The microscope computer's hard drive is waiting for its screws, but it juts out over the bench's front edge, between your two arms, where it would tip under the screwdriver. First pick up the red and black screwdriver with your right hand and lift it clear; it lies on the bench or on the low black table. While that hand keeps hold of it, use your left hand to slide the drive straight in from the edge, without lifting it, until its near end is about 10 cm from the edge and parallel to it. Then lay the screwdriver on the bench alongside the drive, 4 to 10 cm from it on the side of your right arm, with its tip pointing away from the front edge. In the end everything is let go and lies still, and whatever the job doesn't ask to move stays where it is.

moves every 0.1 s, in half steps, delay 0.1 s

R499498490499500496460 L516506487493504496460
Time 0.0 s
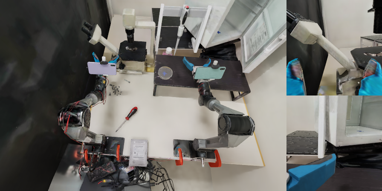C562 R586669410506498600600497494142 L442671417501500600599511499142

R497496480496498490460 L531512478484508493460
R489494472494496486460 L550522462479512490460
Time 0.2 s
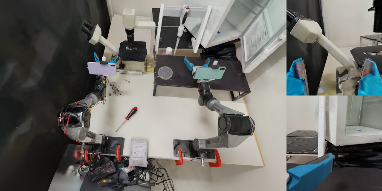C562 R586670409506500600600496494108 L443673416502504600600509498109

R482488467493494482460 L564526451475516488460
R479486470493494482463 L564526451475516491468
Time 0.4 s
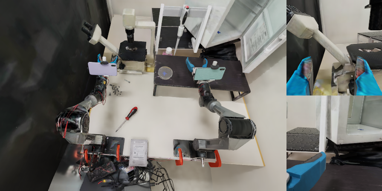C562 R586669408505502600600493496087 L446674413505509599600507495087

R472488474494492480480 L561530448473514490485
R465492476493490479494 L560534444472514491500
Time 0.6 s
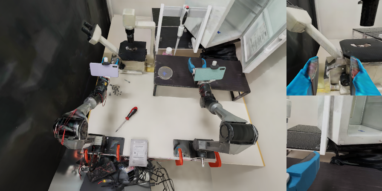C562 R585669405504504600599488497061 L452677409509517598599503490066

R461492477493488479500 L561536440472514491500
R470492484496490484500 L543526458480510494500
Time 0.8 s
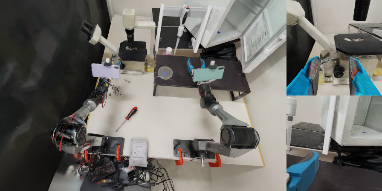C562 R582669404501506600599483500059 L456680405513524596599499487064

R469490486496490484500 L541526456482508496500
R463486486496490482500 L546526449480508494500
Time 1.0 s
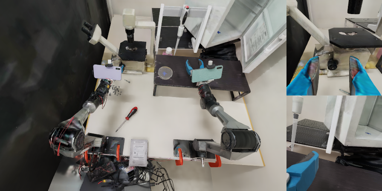C562 R580669402499508600598479503059 L460683401516530594599496484064

R456482484496488479500 L553530440476510493500
R468478490499490484500 L537524452482506493500
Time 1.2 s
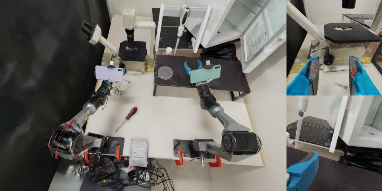C562 R577670401496511599597475507059 L464685397519535592598495481064

R468476493499490484500 L536524451480506494500
R462476493497488483500 L540524444480508497500
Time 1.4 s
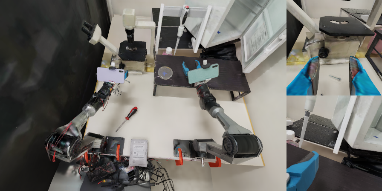C562 R574669400494513599595471510059 L467688393521540589598491480064

R453474490497486480500 L547528434476508496500
R463476491500488483500 L534516452482506496500
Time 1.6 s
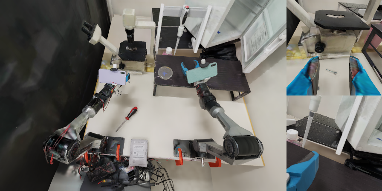C562 R571669400491515598594468513059 L471691388524546586597489479064

R463476491500488483500 L534512449482504496500
R459476490499488482500 L539508442482504493500
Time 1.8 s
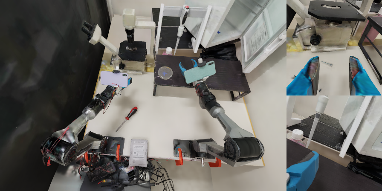C562 R568668399489517598592464517059 L473694383525551582597488478064

R452474488497486477500 L546510432479506493500
R465474490500488483500 L534506449484504493500
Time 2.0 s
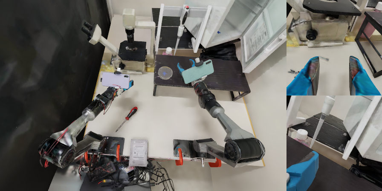C562 R565668398486519597589460521059 L477695378527555579596485477064

R466474488499488484500 L533504448483502494500
R460474488499486484500 L536504439482502493500
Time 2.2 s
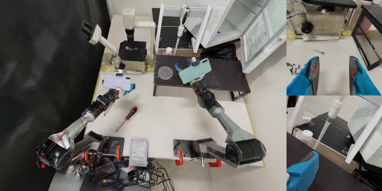C562 R562667398484521596586456525059 L479697373529559575596483476064

R452474486499484482500 L542504428479502493500
R463474488500488486500 L527500448484502496500
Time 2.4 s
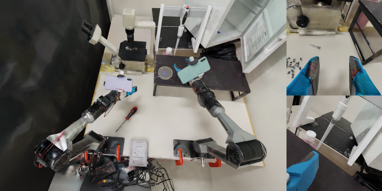C562 R559667397481524595584453528059 L483698368531563571595480477064

R465476487500488483500 L526498446484502496500
R463474486500488480500 L530496437484504496500
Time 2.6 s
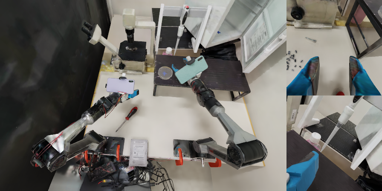C562 R555666396478526594581450532059 L485699363532567568595478477064

R456472484500486480500 L539498423482504493500
R468474487500488486500 L529496441484500493500
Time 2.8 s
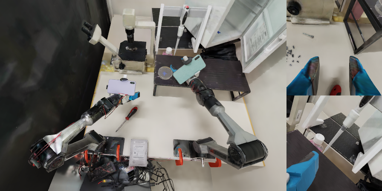C562 R552666395476528593576446536059 L488699357533569564594476477064

R468476484500488486500 L523494444486500494500
R463476483500488483500 L525492437484502496500
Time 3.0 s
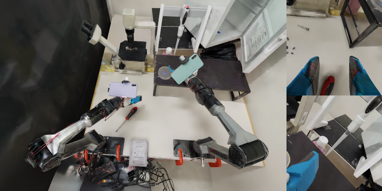C562 R549665394474530592573444539059 L490700352535572560594474478064

R458476480500484480500 L532490424480502494500
R468476484502488484500 L523492444484502496500
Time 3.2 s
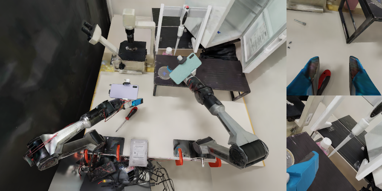C562 R546664393472533590569442543059 L493700346536574556593472478064

R469480483500488483500 L520490441486500494500
R466482483499488484500 L523490429483502494500
